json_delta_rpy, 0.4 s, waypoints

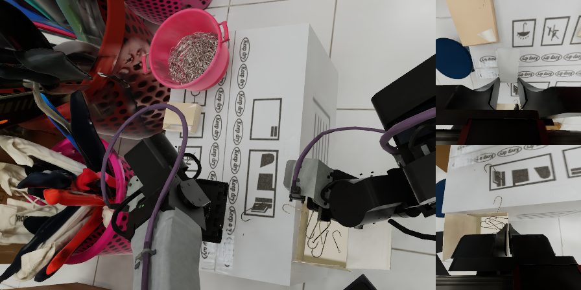R 165 99 -34, 57 64 -51, 68 -72 -14, 2. L 256 235 49, 31 34 -88, 69 -72 -4, 42. Camera 0 5 697, 46 20 -86, -55 -70 -46

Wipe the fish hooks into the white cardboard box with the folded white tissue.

{"right": {"position": {"x": -9.7, "y": -21.4, "z": -0.7}, "rotation": {"roll": 0.2, "pitch": -0.1, "yaw": 0.1}, "grip": 0.00}, "left": {"position": {"x": 2.7, "y": -0.8, "z": -6.8}, "rotation": {"roll": 0.0, "pitch": -0.1, "yaw": 0.0}, "grip": 0.00}}
